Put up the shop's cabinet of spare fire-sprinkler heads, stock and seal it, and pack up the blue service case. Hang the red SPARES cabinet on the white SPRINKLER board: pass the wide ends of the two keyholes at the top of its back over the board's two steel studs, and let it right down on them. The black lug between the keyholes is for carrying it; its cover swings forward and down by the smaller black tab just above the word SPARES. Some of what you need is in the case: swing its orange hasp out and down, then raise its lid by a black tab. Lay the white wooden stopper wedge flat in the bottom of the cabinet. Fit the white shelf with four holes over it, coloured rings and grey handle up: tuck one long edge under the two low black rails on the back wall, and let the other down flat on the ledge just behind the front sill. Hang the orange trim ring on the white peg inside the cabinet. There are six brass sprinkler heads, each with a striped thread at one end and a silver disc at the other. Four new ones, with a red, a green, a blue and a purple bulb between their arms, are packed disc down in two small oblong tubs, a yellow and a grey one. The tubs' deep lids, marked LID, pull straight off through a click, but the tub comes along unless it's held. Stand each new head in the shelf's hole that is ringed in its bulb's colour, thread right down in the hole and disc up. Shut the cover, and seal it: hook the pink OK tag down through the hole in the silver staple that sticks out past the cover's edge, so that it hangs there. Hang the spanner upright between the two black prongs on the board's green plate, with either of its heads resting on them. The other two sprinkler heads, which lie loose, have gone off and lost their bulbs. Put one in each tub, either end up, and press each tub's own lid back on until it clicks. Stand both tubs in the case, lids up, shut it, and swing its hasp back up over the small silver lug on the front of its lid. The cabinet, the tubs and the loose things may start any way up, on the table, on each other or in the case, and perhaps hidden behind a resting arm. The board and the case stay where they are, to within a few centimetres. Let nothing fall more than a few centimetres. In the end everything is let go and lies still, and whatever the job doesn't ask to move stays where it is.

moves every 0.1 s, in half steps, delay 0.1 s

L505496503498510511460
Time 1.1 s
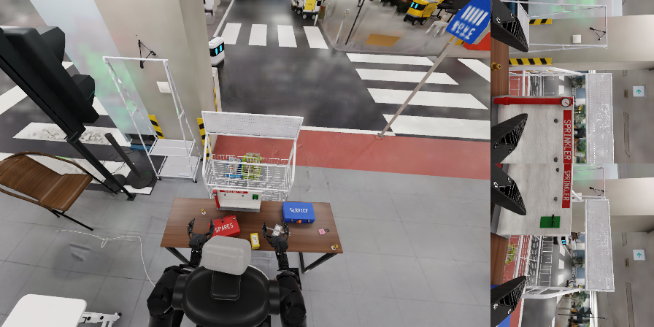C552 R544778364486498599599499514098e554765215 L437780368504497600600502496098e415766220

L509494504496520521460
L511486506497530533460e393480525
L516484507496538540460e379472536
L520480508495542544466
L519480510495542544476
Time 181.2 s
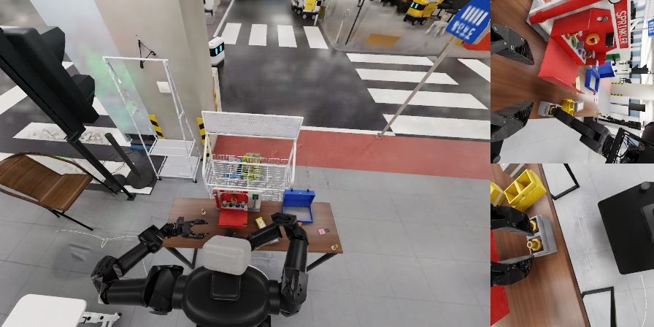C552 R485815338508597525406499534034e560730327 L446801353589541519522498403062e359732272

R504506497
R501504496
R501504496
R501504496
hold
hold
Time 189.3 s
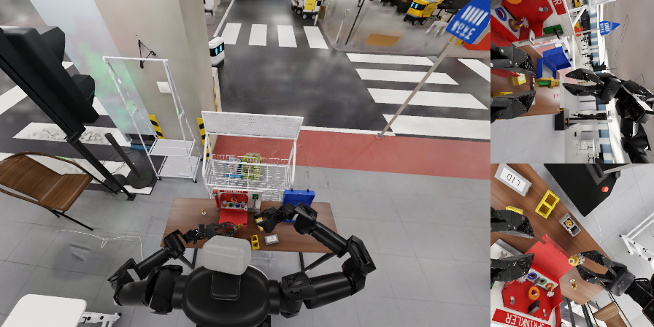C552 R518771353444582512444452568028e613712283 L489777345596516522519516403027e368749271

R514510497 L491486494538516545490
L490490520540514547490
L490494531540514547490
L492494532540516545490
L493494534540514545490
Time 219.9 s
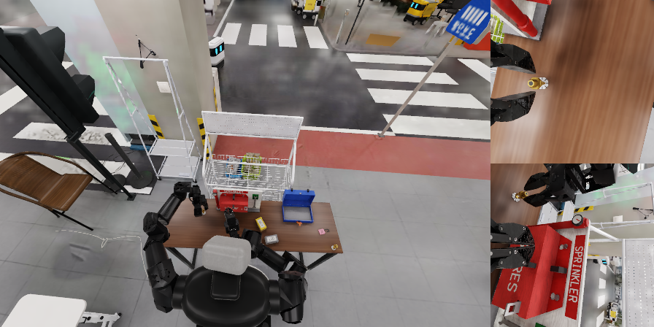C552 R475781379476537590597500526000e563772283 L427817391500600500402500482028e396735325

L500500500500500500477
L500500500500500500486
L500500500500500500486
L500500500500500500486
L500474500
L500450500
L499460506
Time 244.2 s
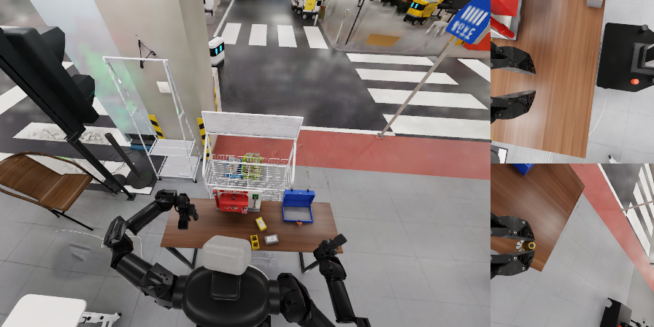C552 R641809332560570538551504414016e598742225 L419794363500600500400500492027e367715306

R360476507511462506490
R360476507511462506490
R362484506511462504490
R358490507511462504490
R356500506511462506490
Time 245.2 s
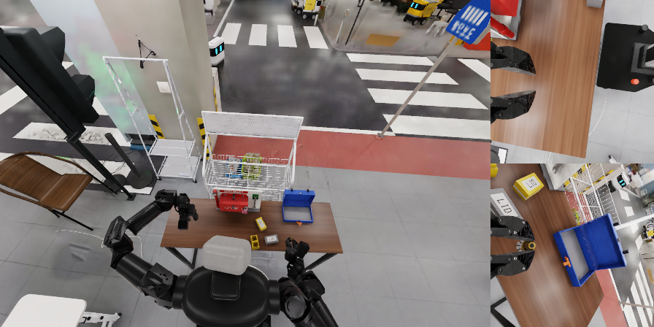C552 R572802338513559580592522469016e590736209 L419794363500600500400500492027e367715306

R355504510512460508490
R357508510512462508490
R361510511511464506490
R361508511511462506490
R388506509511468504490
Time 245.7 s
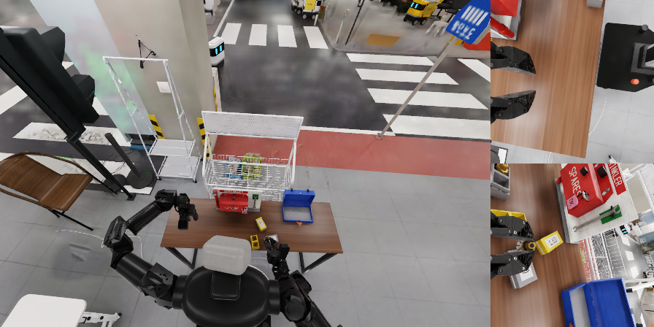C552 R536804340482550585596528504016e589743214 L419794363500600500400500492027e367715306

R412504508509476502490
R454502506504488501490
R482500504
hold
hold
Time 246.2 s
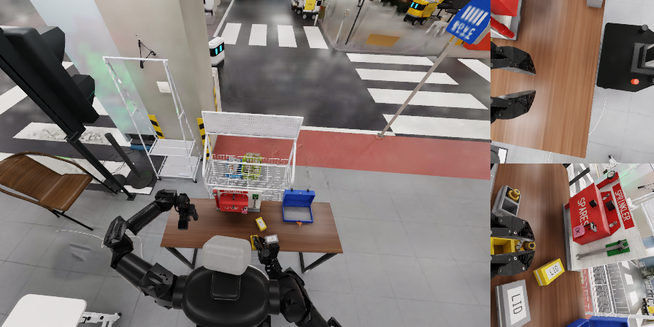C552 R522805341470546583594528518016e588749219 L419794363500600500400500492027e367715306

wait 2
R498504502
R498508502
R498512502500500502490
R498512502
R500508502
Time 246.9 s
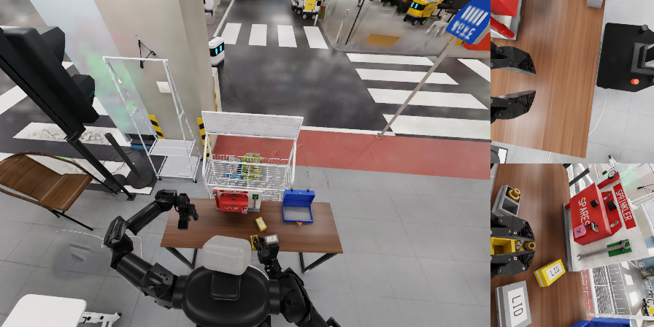C552 R521807341470546584594529518016e588750219 L419794363500600500400500492027e367715306

hold
R504500497
R507500494
R505504495492500491490
R498506500487500484490
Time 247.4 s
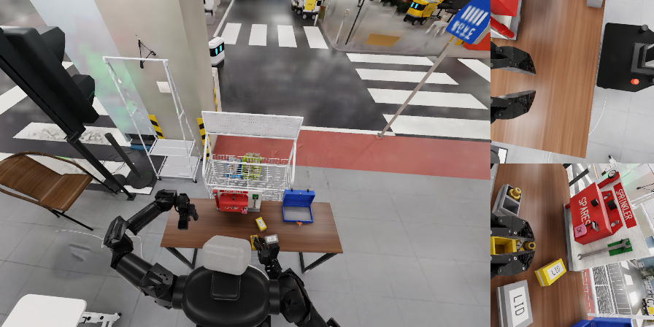C552 R522808341470547583594528518016e588750220 L419794363500600500400500492027e367715306

R492496510488500482490
R490494512490500482490
R492494510494498489490
R493492508
R498496502
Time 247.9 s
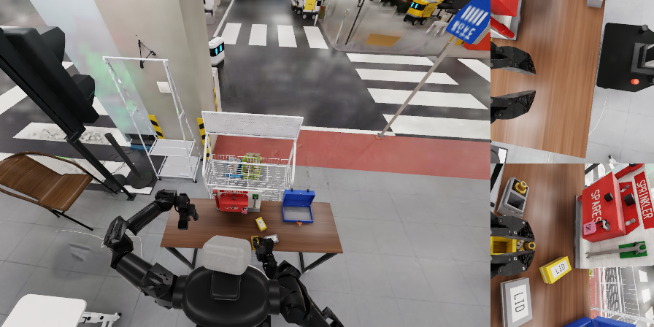C552 R521809342476558578597518516016e588755226 L419794363500600500400500492028e367715306

hold
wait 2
R496508503494500491490
R491516506486500481490
R486512513488500482490
R487506515493500487490
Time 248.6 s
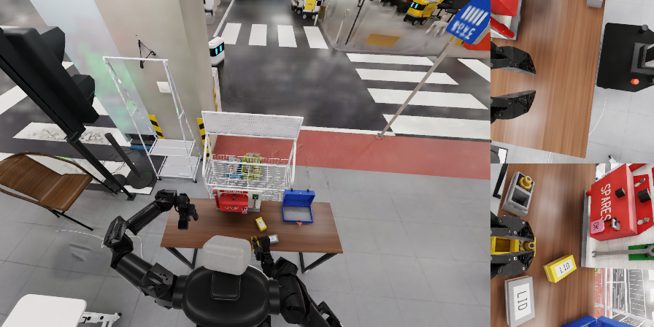C552 R520812342482566573598510515016e585759230 L419794363500600500400500492028e367715306

R491508508494500493490
R495510505497500496490
R497514505497500496490
R498518500497500495490
R496516503
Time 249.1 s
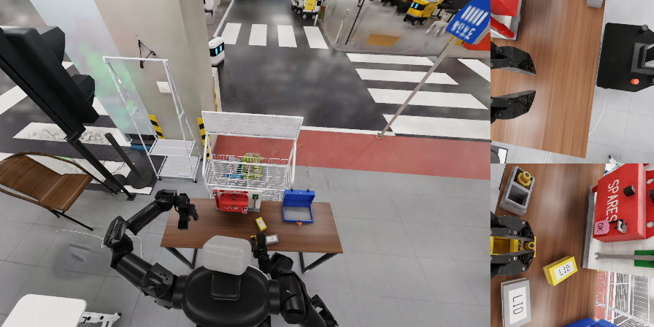C552 R519814344487569571599505514016e581765236 L419794363500600500400500492028e367715306

R498512500498500498490
R498506500
hold
hold
hold
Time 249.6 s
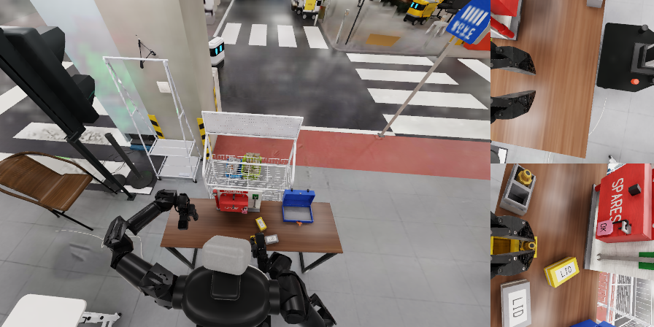C552 R518816344487570570599504514016e580766237 L419794363500600500400500492028e367715306

hold
R500500500500500498540
R500500500500500500540
R498500498500500500540
R500502498500500500525
R502502498500500500513
R500502498500500500506
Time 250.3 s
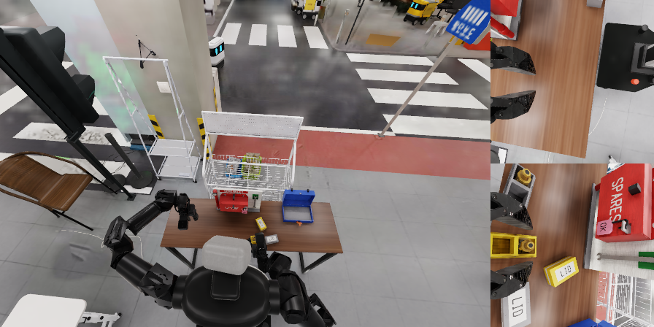C552 R518816344488570570599503514058e580766237 L419794363500600500400500492028e367715306

hold
hold
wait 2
R505480483
R509458465
R523438495509490502500
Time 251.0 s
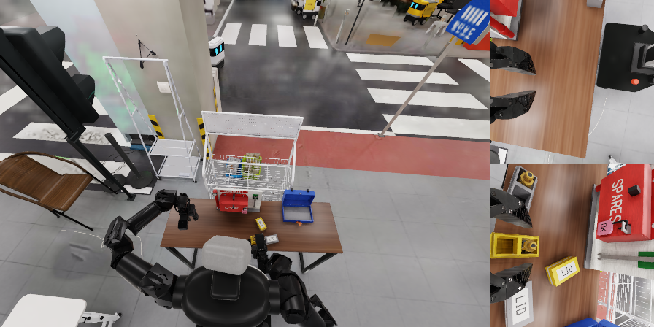C552 R518815343488570570599503514062e580765236 L419794363500600500400500492028e367715306

R535430531517480503500
R559454576525474501500
R563482595529470502500
R563542579522478499500
R548586555515484501500
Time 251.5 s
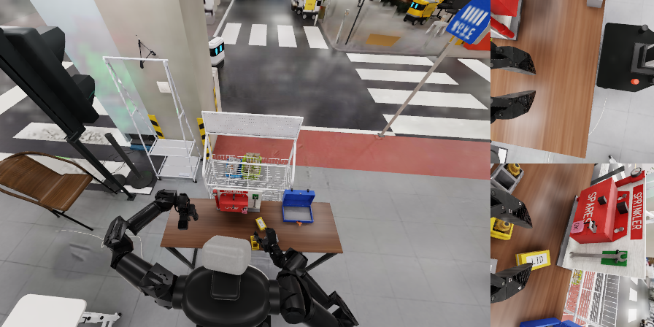C552 R528803355470555578594502535062e596753238 L419794363500600500400500492028e367715306

R529594531506488501500
R524572528506492501500
R510534516
R505514505
R498498502
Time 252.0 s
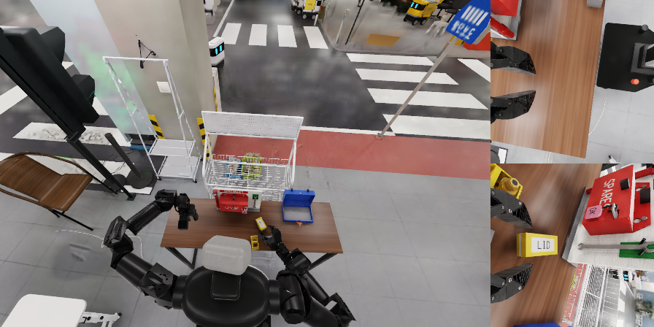C552 R535819362463550578591500542062e595755240 L419794363500600500400500492028e367715306

hold
R498498502
R498496502
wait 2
R489508517
R483518534
R481520537
R485516534
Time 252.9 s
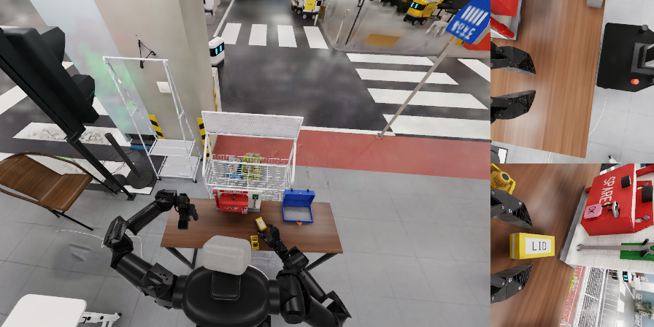C552 R532821366463550578590501543062e593758243 L419794363500600500400500492028e367715306

R487514527
R490514522
R496510511
R498504502
hold
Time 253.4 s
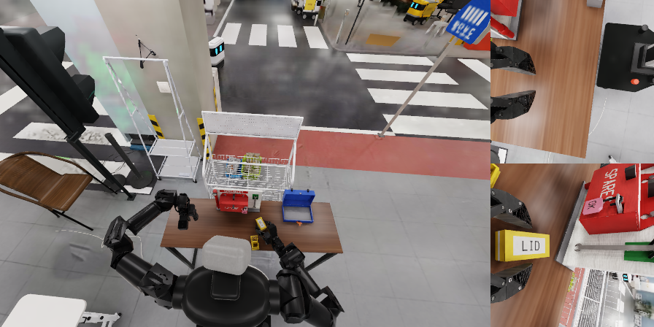C552 R530824372463550579590501543062e589762248 L419794363500600500400500492028e367715306

hold
R500502500498500498460
R500502500498500498460
R500498500500500500460
R500500500500500500460
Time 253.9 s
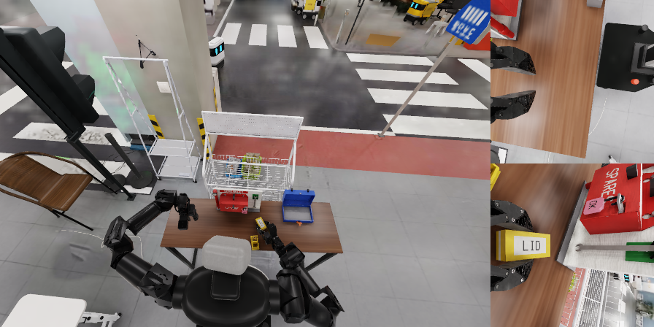C552 R530824372463550578590500543044e589762248 L419794363500600500400500492028e367715306

R500502500500500500460
R502502498500500500460
R502476500
R500450500
R501456504
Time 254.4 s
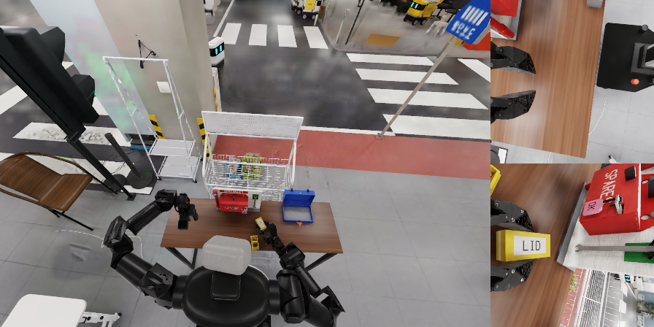C552 R529821371463551578590501543045e590761248 L419794363500600500400500492028e367715306

R500482502
hold
hold
hold
R496470482500506502490
R491440465501512506490
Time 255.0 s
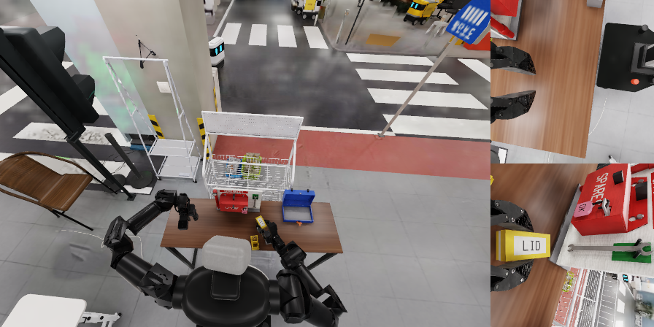C552 R530817371464550578591501542045e591760246 L419794363500600500400500492028e367715306

R476422435502518512490
R472422416503522514490
R463460393504526518490
R461496383505532522490
R463532391498526519490
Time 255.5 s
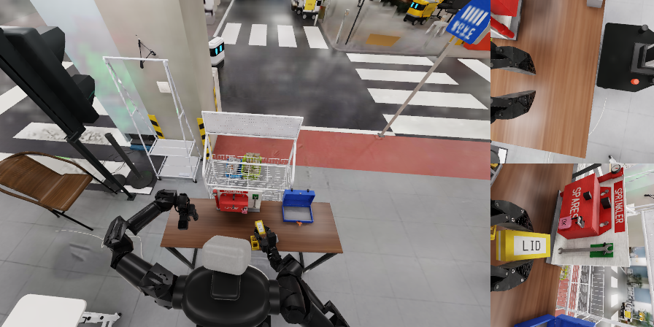C552 R525801354476542587597508523045e589755229 L419794363500600500400500492028e367715306

R470536414497520515490
R485524456498510509490
R490516480
hold
hold
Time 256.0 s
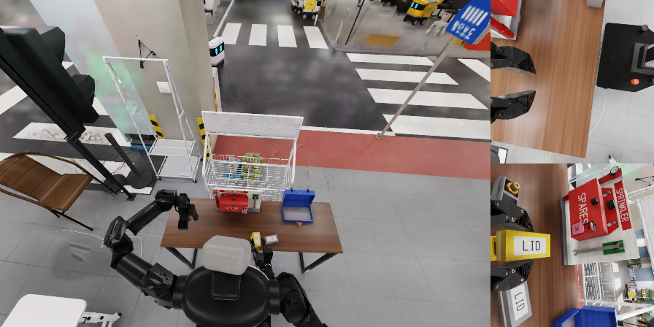C552 R520806340483542589598517511045e581753216 L419794363500600500400500492028e367715306

R500510500
R500520500
R500526498
R498524498
R498514500
R498504502
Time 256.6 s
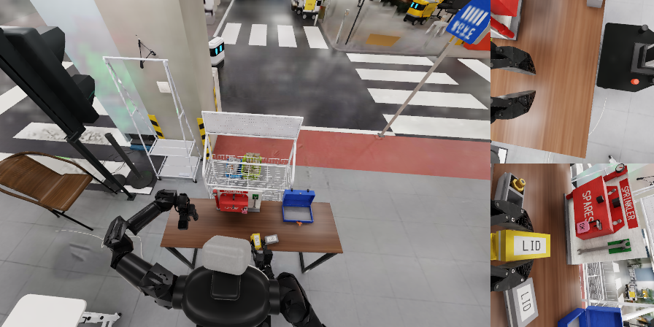C552 R521811340483542589598517511045e579754216 L419794363500600500400500492028e367715306

R498506502
R498514502
R498512500
hold
R493498506
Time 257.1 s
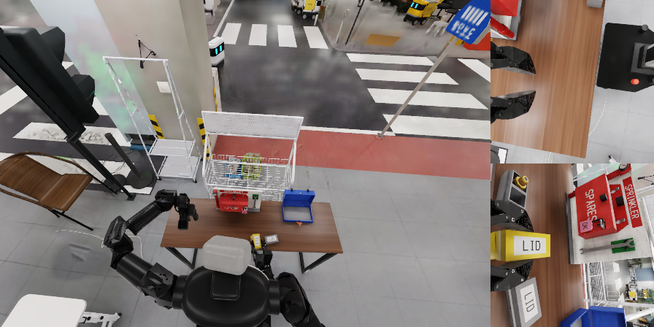C552 R521813340483542589598517511045e579755216 L419794363500600500400500492028e367715306

R489498508
R491498508
R497500505
R498504502498502492490
R496506501495500487490
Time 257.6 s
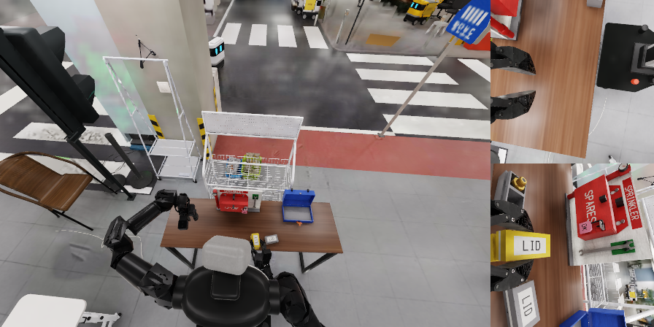C552 R520814341483542589598516511045e578756217 L419794363500600500400500492028e367715306

R493502504495500487490
R495502503496500489490
R495504503495498487490
R495506503492498483490
R496510503496500489490
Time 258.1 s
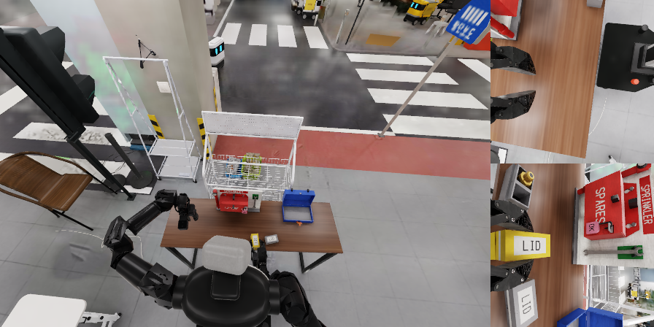C552 R519815341489549587599504511045e577758219 L419794363500600500400500492028e367715306

R496510503
R500510500
R500506500
R500504498
R500504498
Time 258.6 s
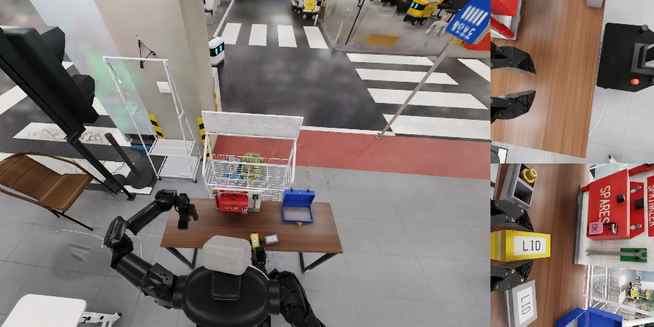C552 R519816341491549586599501510045e576760220 L419794363500600500400500492028e367715306

R500504498
R500504498
R500504498
R500504498
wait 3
R500480498
R500460498
R498442502
R502430510
R502450510
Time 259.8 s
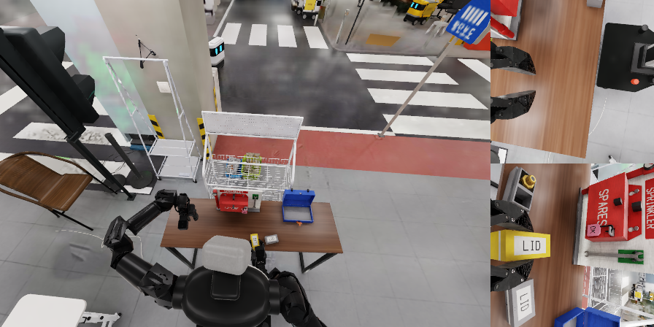C552 R518812340490552585599501511045e577759220 L419794363500600500400500492028e367715306

R502472510
R504486507
R504486507
R502486508
R502486508
R501488506
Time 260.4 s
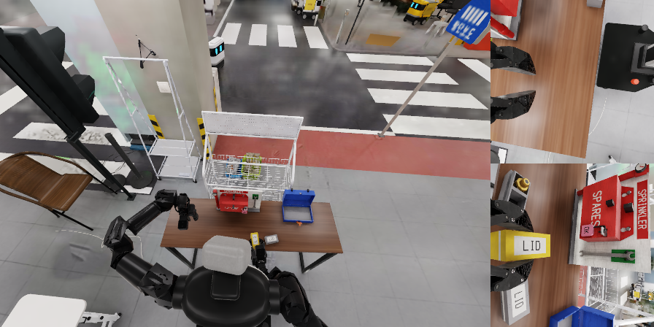C552 R518808340490551585599501511045e578758219 L419794363500600500400500492028e367715306

R501492504
R500496502
hold
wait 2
R529492522
R556486543500504500490
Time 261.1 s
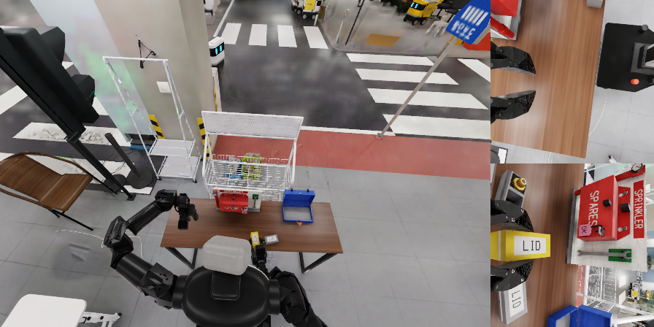C552 R519807341490551586599502511045e578758220 L419794363500600500400500492028e367715306

R588478569502506498490
R599476581502506500490
R613478589504508497490
R615486588501510496490
R615494588501510496490
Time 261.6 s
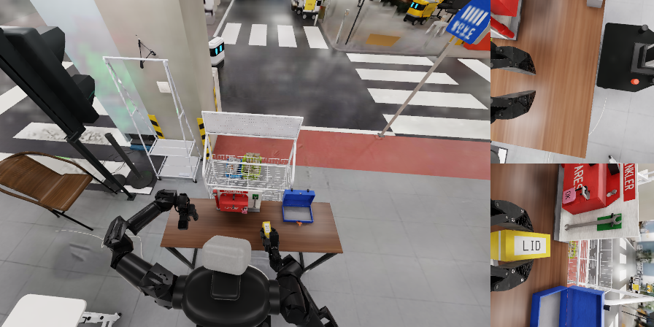C552 R541803358494551586600502505045e583760228 L419794363500600500400500492028e367715306

R613494589502508498490
R614500586502508498490
R615500588502508498490e511512561
R610506585500508500490e507512564
R607508584500510500490
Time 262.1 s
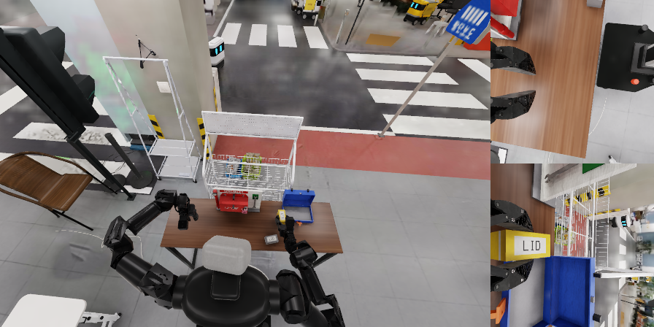C552 R568804379500551586600500499045e587762241 L419794363500600500400500492028e367715306

R588508567500508498490
R571506555
R535504529
R512502510
hold
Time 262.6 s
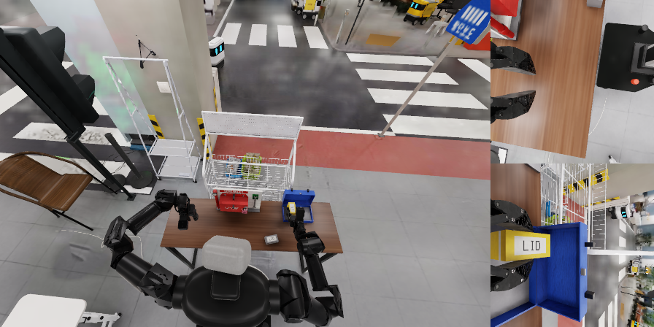C552 R585805392505550586600499495045e589763252 L419794363500600500400500492028e367715306

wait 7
R500516502
R502528502502502500490
R502530500
R500526498
R500522500
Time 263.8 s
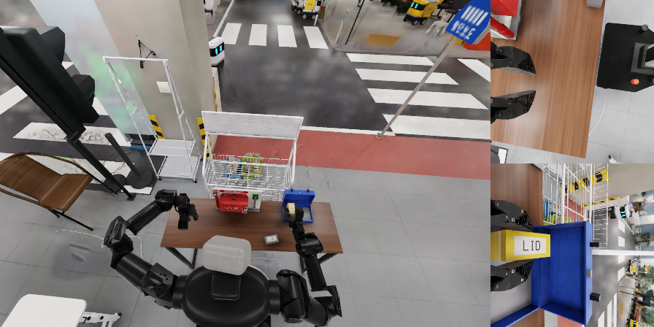C552 R585809392505550587600500494045e588764252 L419794363500600500400500492028e367715306

R500520500
R500516500
R500512500
R500512500
R500512500
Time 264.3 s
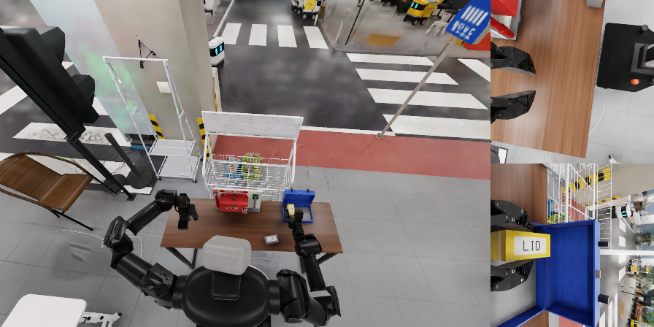C552 R585813392505550586600500494045e587764253 L419794363500600500400500492028e367715306

R500512500
R500506500
hold
hold
hold
R498500500500500498519
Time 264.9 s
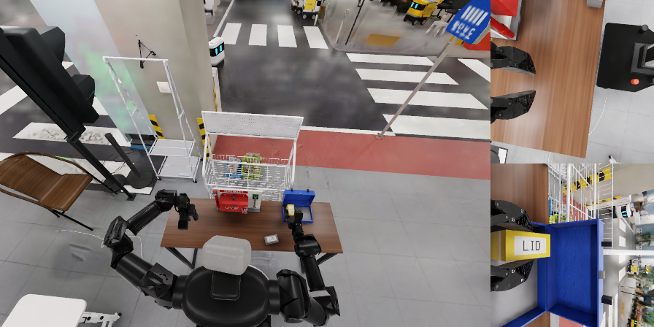C552 R585815392505550586600500494045e587765253 L419794363500600500400500492028e367715306

R500500500500500498519
R498500500500500500517
R500502498500500500508
hold
hold
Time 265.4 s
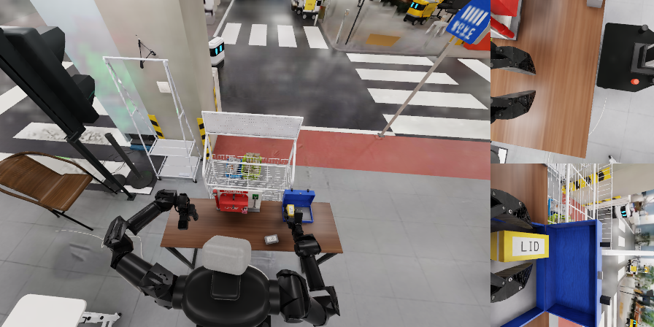C552 R585814393506549587600499494061e587764252 L419794363500600500400500492028e367715306

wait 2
R497486474500498500500
R494468450500496500500
R489464466500478498500
R482466492500460498500
R482464514500448498500
